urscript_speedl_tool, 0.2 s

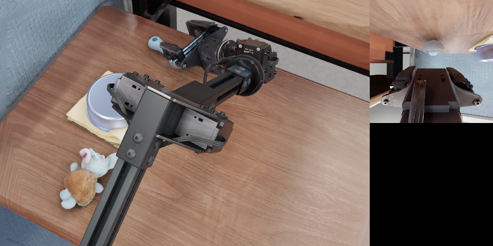R -6 577 525, -68 39 62, -68 1 -74, 54. Camera 633, 0 84 54, 100 0 0

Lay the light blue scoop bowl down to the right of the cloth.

speedl(in_tool([0.010, 0.003, 0.005, 0.00, 0.00, 0.00]), a=5)
rq_move(6)
